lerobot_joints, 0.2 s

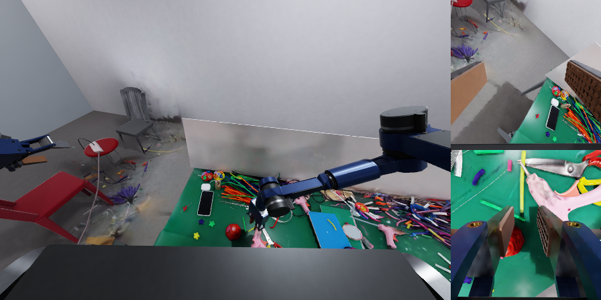R joints -24 71 -101 -116 -69 -21, 284 -142 96, -1 0 -100, -88 -48 1, 25. L joints -70 -92 -152 100 -105 157, 336 525 511, 77 1 -64, 34 -85 41, 75. Torso joints 149. Base. Camera 16 -1 822, 74 0 -67, 1 -100 1
{"right_j1.pos": -24.4, "right_j2.pos": 70.8, "right_j3.pos": -101.2, "right_j4.pos": -115.9, "right_j5.pos": -69.3, "right_j6.pos": -21.4, "right_grip.pos": 33, "left_j1.pos": -70.1, "left_j2.pos": -91.8, "left_j3.pos": -151.6, "left_j4.pos": 99.8, "left_j5.pos": -104.7, "left_j6.pos": 157.2, "left_grip.pos": 100, "t1.pos": 149.0, "forward.pos": 0.0, "left.pos": 0.0, "turn_left.pos": 0.0}

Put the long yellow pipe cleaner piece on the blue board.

{"right_j1.pos": -24.1, "right_j2.pos": 71.8, "right_j3.pos": -100.8, "right_j4.pos": -116.1, "right_j5.pos": -69.6, "right_j6.pos": -20.4, "right_grip.pos": 34, "left_j1.pos": -70.1, "left_j2.pos": -91.8, "left_j3.pos": -151.6, "left_j4.pos": 99.8, "left_j5.pos": -104.7, "left_j6.pos": 157.2, "left_grip.pos": 100, "t1.pos": 149.0, "forward.pos": 0.0, "left.pos": 0.0, "turn_left.pos": 0.0}
